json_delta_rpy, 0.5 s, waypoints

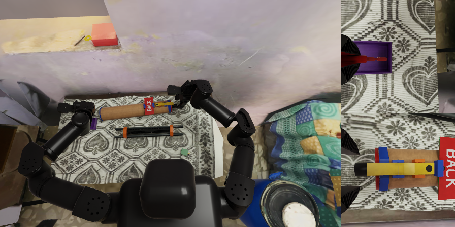R 545 -71 78, -2 34 -94, 100 7 0, 51. L 453 490 96, 4 34 -94, 100 -9 1, 13. Camera 72 -13 1153, 35 -1 -94, -4 -100 -1

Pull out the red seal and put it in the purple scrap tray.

{"right": {"position": {"x": -0.4, "y": 1.2, "z": 0.7}, "rotation": {"roll": 0.0, "pitch": 0.0, "yaw": 0.1}, "grip": 0.53}, "left": {"position": {"x": -0.4, "y": 6.8, "z": -30.0}, "rotation": {"roll": -0.1, "pitch": 0.5, "yaw": 1.2}, "grip": 0.00}}
